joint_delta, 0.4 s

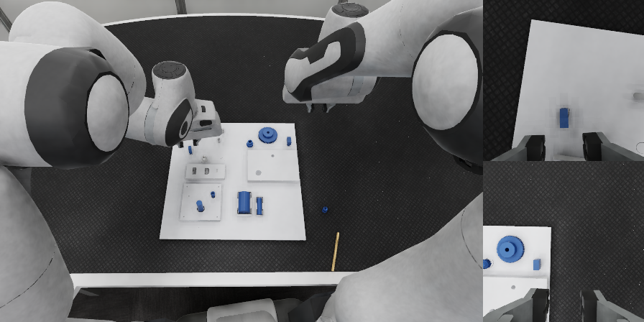R joints -3 8 0 -137 0 145 51, 501 -270 171, 0 0 -100, -15 -99 0, 25. L joints -12 26 -5 -130 7 157 21, 510 93 66, 2 1 -100, 3 -100 -1, 29. Camera -11 13 809, 51 -8 -86, -14 -99 0

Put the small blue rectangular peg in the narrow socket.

R500500500500500500500501 L510514493520482484525500
